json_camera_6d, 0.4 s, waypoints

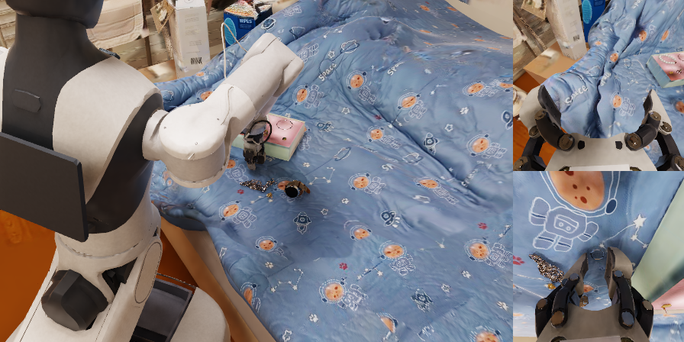R -8 -18 1545, 0 72 69, 35 -65 68, 25. L -376 -265 1516, 52 -37 77, 85 33 -41, 126. Camera 1041, 0 -74 -67
{"right": {"position": [-0.008, -0.018, 1.545], "rotation": [-0.938, -0.237, 0.252, 0.346, -0.651, 0.676], "gripper": 0.025}, "left": {"position": [-0.376, -0.265, 1.516], "rotation": [0.103, -0.867, -0.487, 0.848, 0.332, -0.413], "gripper": 0.126}}

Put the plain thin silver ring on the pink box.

{"right": {"position": [-0.007, -0.019, 1.546], "rotation": [-0.939, -0.236, 0.252, 0.345, -0.651, 0.676], "gripper": 0.025}, "left": {"position": [-0.376, -0.265, 1.516], "rotation": [0.103, -0.867, -0.487, 0.848, 0.332, -0.413], "gripper": 0.126}}
